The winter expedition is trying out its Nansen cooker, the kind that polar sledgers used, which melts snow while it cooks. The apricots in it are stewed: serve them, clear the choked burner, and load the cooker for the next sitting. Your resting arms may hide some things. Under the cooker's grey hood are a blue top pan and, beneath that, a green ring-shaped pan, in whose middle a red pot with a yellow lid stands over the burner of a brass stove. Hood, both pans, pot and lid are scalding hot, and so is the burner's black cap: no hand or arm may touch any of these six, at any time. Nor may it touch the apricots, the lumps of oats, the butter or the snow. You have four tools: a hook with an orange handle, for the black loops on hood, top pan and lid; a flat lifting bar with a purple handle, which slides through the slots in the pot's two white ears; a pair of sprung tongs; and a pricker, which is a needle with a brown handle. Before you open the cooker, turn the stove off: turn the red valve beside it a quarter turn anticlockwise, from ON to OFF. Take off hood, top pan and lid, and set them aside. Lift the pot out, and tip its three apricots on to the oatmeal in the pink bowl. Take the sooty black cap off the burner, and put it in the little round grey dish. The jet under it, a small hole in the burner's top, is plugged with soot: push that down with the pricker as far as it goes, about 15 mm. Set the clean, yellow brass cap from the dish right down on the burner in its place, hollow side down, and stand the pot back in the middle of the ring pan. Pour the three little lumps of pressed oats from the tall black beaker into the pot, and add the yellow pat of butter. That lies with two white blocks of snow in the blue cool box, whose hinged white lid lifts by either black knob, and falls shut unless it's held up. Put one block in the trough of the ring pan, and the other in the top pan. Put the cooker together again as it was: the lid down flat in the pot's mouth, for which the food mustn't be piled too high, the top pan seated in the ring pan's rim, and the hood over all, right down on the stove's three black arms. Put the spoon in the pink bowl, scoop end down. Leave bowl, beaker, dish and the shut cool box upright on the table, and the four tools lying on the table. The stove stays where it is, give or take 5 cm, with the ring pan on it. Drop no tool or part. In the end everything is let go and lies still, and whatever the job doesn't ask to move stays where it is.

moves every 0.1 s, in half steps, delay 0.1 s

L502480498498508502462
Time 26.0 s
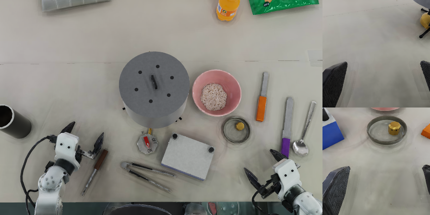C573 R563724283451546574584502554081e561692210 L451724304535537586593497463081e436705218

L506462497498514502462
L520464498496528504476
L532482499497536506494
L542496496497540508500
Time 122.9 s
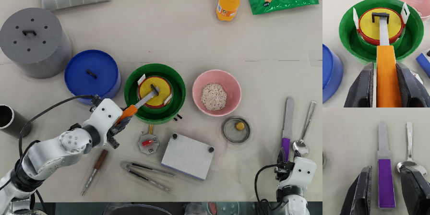C573 R584722289519537591598500480031e562689205 L480698307557559557570501428020e421682256

L498496502
L500488500
L500478498
L500470496
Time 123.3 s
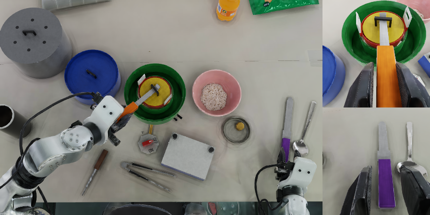C573 R584722289519537591598500480031e562689205 L481697308556559558570503429020e422681257

L500476498
L500490496
hold
hold
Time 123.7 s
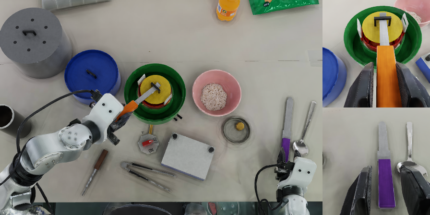C573 R584722289519537591598500480031e562689205 L481694308556560557570502429020e422679259

hold
hold
L498484498506498495490
L498472496511498489490
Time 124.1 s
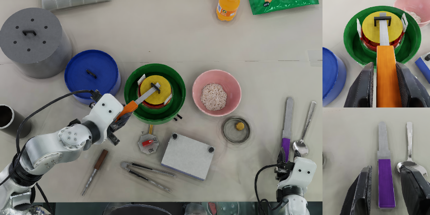C573 R584722289519537591598500480031e562689205 L480693308556560557570502429020e422679258

L483462494514496484490
L469458489516494484490
L445466490515488490490
L432472487513486495490
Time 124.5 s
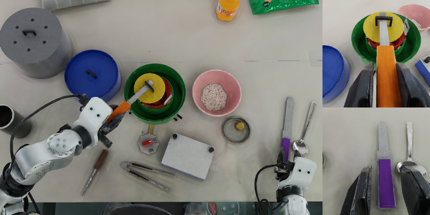C573 R584722289519537591598500480031e562689205 L475690306557553562574500432020e419679252

L437478493510486499490
L435478493510484499490
L427486492508482501490
L428492490506484501490
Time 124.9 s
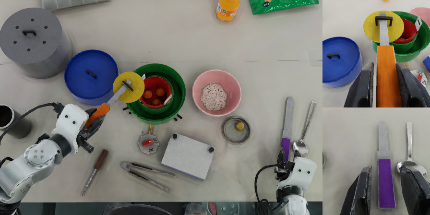C573 R584722289519537591598500480031e562689205 L464688304552550569580500440020e415680241

L427496492506484503490
L423508490504482504490
L426514490502482504490
L431522491503484506490
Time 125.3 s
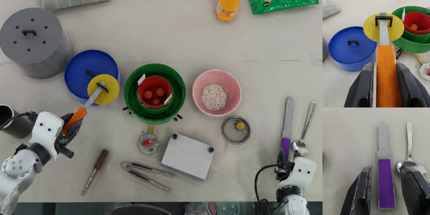C573 R584722289519537591598500480031e562689205 L451689302545549575586500449020e415684232

L433532491503484506490
L437536493502484504490
L435540493502486504490
L435544493502486504490
